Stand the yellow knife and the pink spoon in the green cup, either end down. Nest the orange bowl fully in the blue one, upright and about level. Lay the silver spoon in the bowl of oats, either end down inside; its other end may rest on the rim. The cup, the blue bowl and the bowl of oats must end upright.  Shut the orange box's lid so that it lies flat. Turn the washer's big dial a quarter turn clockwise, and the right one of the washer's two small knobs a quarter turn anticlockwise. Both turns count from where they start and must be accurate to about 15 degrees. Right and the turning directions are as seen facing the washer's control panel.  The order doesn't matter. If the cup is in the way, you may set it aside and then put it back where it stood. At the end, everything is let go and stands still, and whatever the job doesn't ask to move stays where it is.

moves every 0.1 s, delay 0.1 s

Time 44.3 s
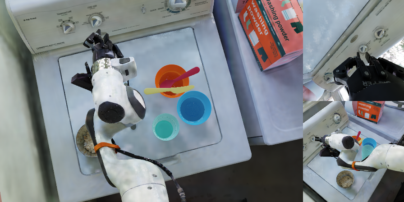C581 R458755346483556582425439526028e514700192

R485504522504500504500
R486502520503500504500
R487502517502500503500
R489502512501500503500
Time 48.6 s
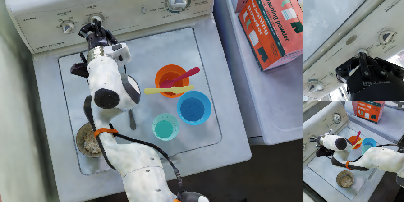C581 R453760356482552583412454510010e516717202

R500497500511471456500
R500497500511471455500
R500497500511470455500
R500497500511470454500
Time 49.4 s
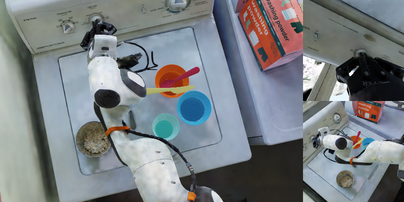C581 R453760356481552583422544455010e521714205

R501497500509478465500
R501497500506486477500
R501498500503492486500
R502498500502496493520
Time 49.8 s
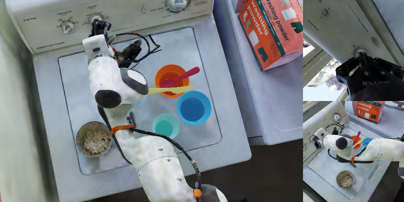C581 R453760356480552583446565446010e523714206

R503500501501498496520
R505501501500500497519
R507502502500500497510
R508501503
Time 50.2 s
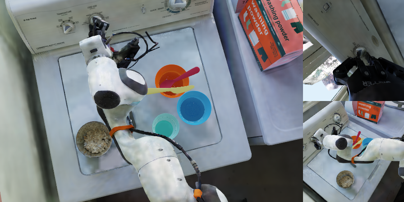C581 R452759355479551583449567446030e523714206

R507501502
R505501501
hold
hold
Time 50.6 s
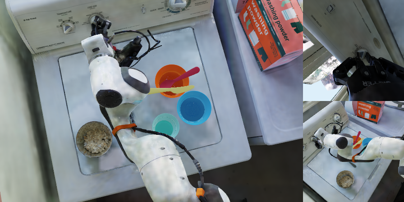C581 R454759356480552583450568446030e524713207

R499501498
hold
hold
hold
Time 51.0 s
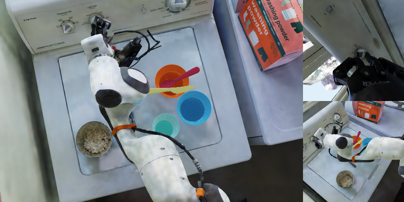C581 R453759356480552583450568446030e524713207

hold
hold
hold
hold
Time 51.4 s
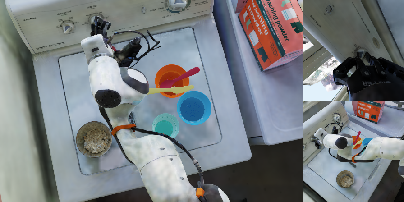C581 R453759356480552583450567446030e523712206

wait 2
R504494491
R506488481
R517475464495498500500
R527465451490494499500
R538458441484491499500
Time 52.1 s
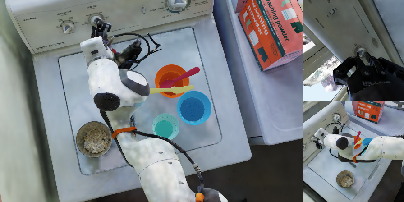C581 R456755351481554582449566445030e526703202

R544455434480488497500
R534468445484490497500
R533470443484489497500
R535475442482488497500
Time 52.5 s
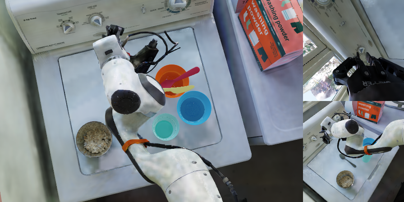C581 R467741338477567571456558432030e539683195

R536480445481489498500
R539478451483490498500
R539479456485491498500
R529486468490493500500
